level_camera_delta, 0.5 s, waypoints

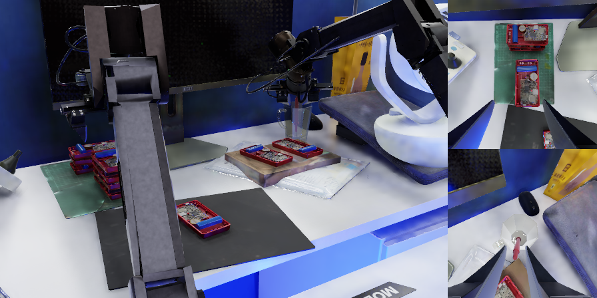R 188 304 1171, 10 67 74, 99 -4 -10, 33. L -237 289 868, -24 89 39, 87 2 50, 80. Camera 427, 0 35 94, 100 1 0

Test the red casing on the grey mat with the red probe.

R500500502501500500467 L500500500500500500501
